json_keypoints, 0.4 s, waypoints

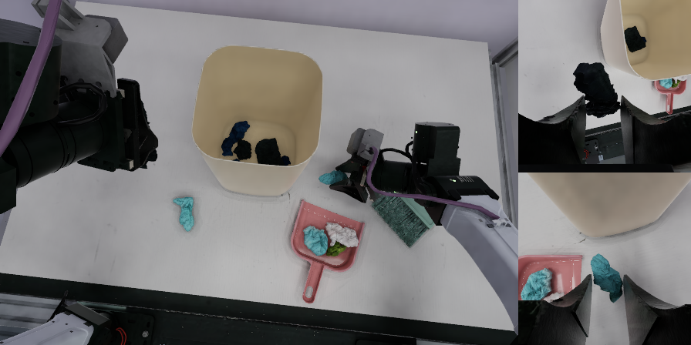R 352 -138 82, 19 84 -51, 96 -26 -6, 35. L 305 188 330, 63 -22 -74, -15 -98 16, 41. Camera 153 16 746, 28 2 -96, 11 -99 2
{"right": {"points": [328.9, -238.4, 143.6, 325.4, -130.7, 84.1, 378.4, -145.0, 80.5]}, "left": {"points": [229.8, 214.5, 419.1, 300.8, 158.2, 334.7, 310.2, 217.7, 325.0]}}

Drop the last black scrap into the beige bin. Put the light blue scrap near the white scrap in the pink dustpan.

{"right": {"points": [267.8, -220.0, 144.1, 273.8, -113.7, 83.4, 321.3, -128.2, 83.0]}, "left": {"points": [262.0, 150.3, 430.5, 344.8, 90.1, 361.9, 358.3, 144.0, 353.9]}}
